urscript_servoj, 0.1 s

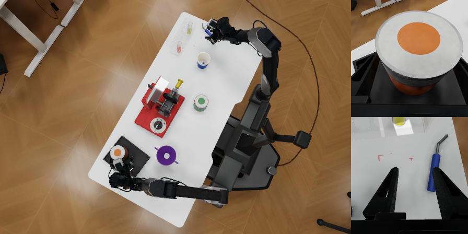R joints -17 113 -63 -10 1 -9, 453 -473 98, 69 -20 -69, -17 -98 10, 45. L joints 19 147 -94 -22 -54 27, 579 392 50, 72 -60 -34, -64 -77 1, 94. Camera 254 331 1357, 11 -20 -97, -89 -46 -1
servoj([-0.3002, 1.9666, -1.0926, -0.1718, 0.0232, -0.1524]) # right
rq_move(135) # right
servoj([0.3291, 2.5713, -1.6344, -0.3870, -0.9482, 0.4677]) # left
rq_move(2) # left

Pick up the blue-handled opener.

servoj([-0.3979, 2.1191, -1.3384, 0.0486, 0.0395, -0.0338]) # right
rq_move(133) # right
rq_move(0) # left
